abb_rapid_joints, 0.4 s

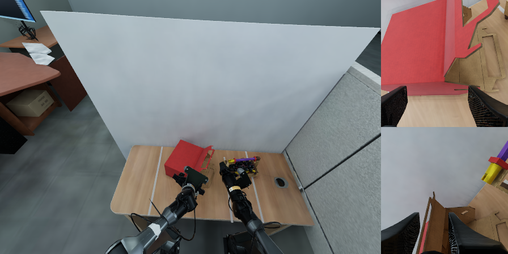R joints 16 55 -18 13 -19 51, 297 -81 214, 95 22 -21, -8 -49 -87, 33. L joints -42 52 -31 42 44 -38, 238 91 164, 71 1 -70, -29 -90 -32, 72. Camera -120 79 924, 69 3 -72, 8 -100 3
T_ROB_R: MoveAbsJ [16.1,54.6,-17.7,13.3,-18.6,50.8], vmax, fine, tool0;
T_ROB_R: g_MoveTo 33.4;
T_ROB_L: MoveAbsJ [-42.4,52.3,-30.6,42.3,44.5,-38.2], vmax, fine, tool0;
T_ROB_L: g_MoveTo 71.5;

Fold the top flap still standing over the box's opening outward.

T_ROB_R: MoveAbsJ [13.4,53.3,-17.6,5.6,-16.6,57.7], vmax, fine, tool0;
T_ROB_R: g_MoveTo 33.8;
T_ROB_L: MoveAbsJ [-58.1,53.9,-29.6,57.3,54.5,-52.0], vmax, fine, tool0;
T_ROB_L: g_MoveTo 72.1;
